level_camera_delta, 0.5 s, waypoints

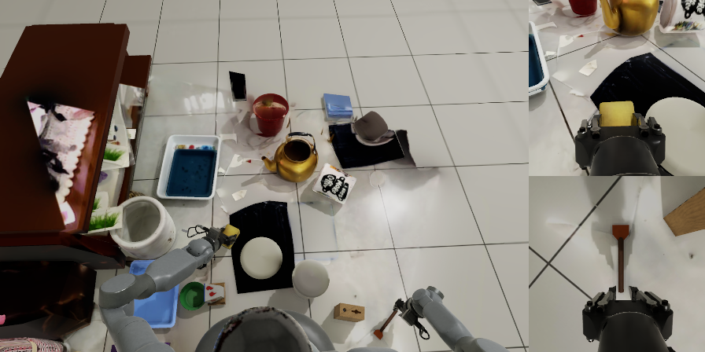R 570 1496 149, 0 100 0, -71 0 71, 24. L -158 1449 494, 30 79 53, 88 -1 -47, 56. Camera 1542, 0 88 48, 100 0 0

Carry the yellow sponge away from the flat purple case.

R500500500500500500499 L441517538500488501489
